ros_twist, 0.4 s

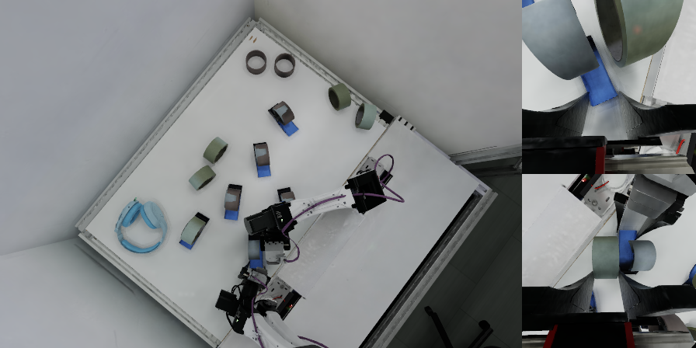R 143 93 108, -47 57 -67, 77 64 0, 48. L 125 218 23, 25 -78 -57, -95 -30 -1, 59. Camera 292 -6 1184, 4 -6 -100, -78 -62 1

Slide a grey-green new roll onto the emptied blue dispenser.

right_twist: {linear: {x: 0.004, y: 0.004, z: -0.001}, angular: {x: -0.02, y: 0.00, z: 0.00}}
right_gripper: {position: 0.030}
left_twist: {linear: {x: 0.000, y: 0.000, z: 0.000}, angular: {x: 0.00, y: 0.00, z: 0.00}}
left_gripper: {position: 0.030}
